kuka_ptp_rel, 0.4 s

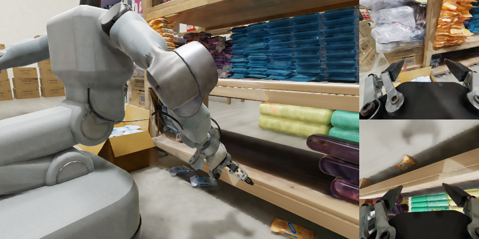R joints -99 29 16 114 -102 -9 -47, 342 -454 213, 66 -34 -67, 49 87 5, 101. L joints 130 -54 -122 -121 -67 34 55, 299 445 672, 88 -37 -31, -38 -92 2, 101. Camera -402 -795 624, 72 66 -22, 68 -74 0

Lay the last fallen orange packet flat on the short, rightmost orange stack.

R: PTP_REL {A1 11.79, A2 16.91, A3 -7.07, A4 -24.66, A5 -11.91, A6 -11.55, A7 1.12}
R: GRIP(101.4)
